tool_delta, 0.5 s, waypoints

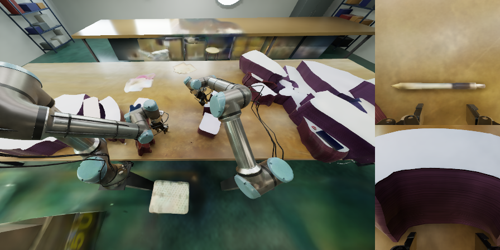R 190 754 782, 64 75 -18, -26 0 -97, 74. L -221 742 448, 0 100 0, 97 0 -24, 58. Camera 777, -1 82 57, 100 1 0

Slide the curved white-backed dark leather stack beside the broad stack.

R520500518 L503500517500500500499
